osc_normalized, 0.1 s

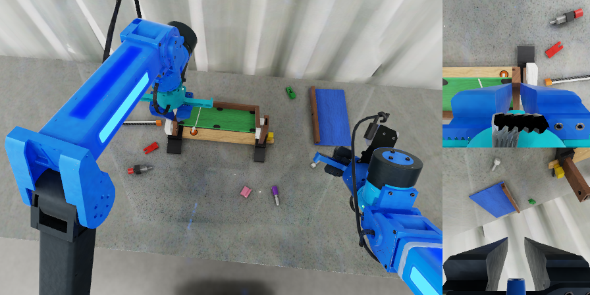R 368 -251 185, 77 0 -64, 25 92 29, 22. L 450 117 164, 1 2 -100, 7 100 2, 10. Camera 138 -2 750, 38 2 -92, 4 -100 0

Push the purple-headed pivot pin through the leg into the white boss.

[0.000, 0.000, 0.000, 0.000, 0.000, 0.000, 0.49, 0.003, -0.002, -0.008, -0.004, -0.001, 0.000, 1.00]
